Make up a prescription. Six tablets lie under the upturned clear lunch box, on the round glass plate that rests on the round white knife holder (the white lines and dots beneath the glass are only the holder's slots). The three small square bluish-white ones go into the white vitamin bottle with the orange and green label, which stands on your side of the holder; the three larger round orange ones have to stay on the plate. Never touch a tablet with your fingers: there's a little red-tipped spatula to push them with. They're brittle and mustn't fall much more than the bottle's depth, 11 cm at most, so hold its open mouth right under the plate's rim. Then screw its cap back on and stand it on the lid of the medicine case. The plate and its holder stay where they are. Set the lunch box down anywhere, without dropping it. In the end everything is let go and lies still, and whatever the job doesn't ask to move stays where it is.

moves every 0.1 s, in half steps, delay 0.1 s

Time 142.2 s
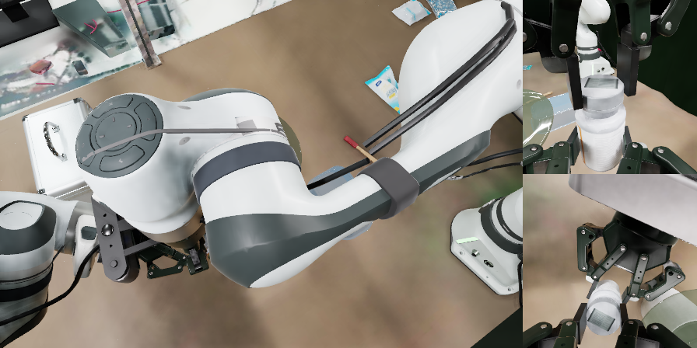C566 R471644282500600500466500594038e588577311 L475658283593536493492500400045e415557194

R498526501
R498520501
R500518500
R500516500 L503496501
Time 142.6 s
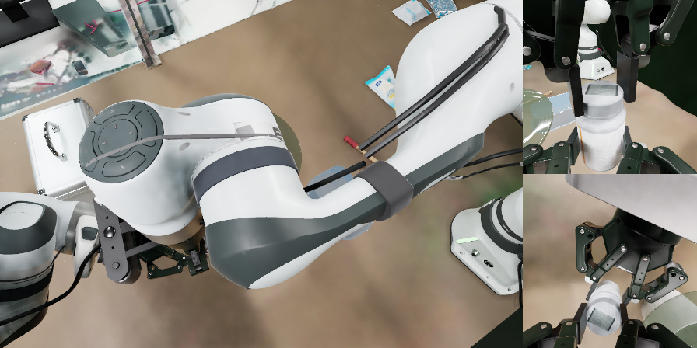C566 R471646282501600500466500594038e587578311 L475658282593536492492500400045e414557195

R498514501501514502490 L503494501
R499514503501530502490 L503494501
R499514503501544502490 L503494501
R499514503501548502490 L503494501
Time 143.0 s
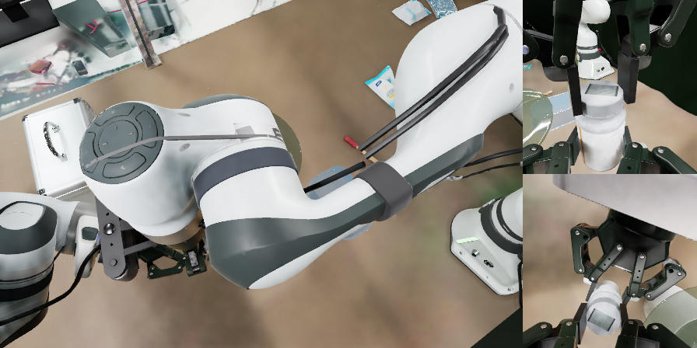C566 R471646282501600501477500597038e587578311 L475659282593536492492500400045e414557195

R499512503499550503490 L504492500
R499510503499552503490 L504492500
R501510502499554503490 L504490500
R501508502497554502490 L504490500
